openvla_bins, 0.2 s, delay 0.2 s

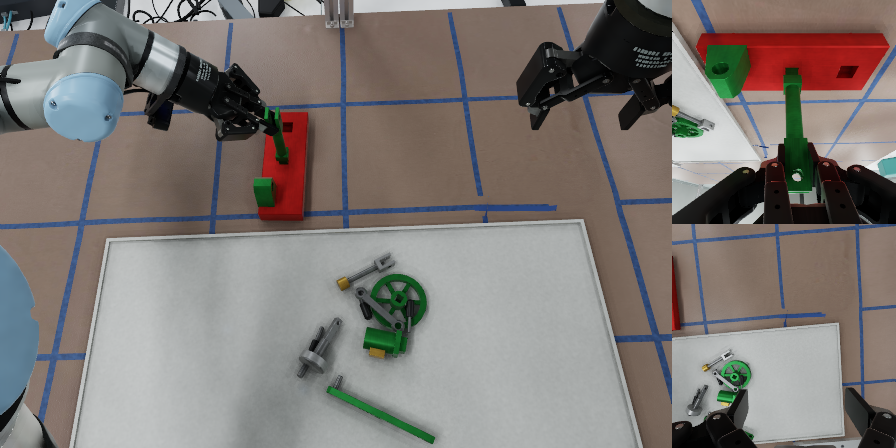R 254 -106 508, 6 38 92, 100 2 -7, 88. L -107 -164 785, 73 29 62, 2 -91 41, 23. Camera 792, -4 -41 -91

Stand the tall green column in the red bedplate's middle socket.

128 128 128 128 128 128 255 128 129 130 128 128 128 0
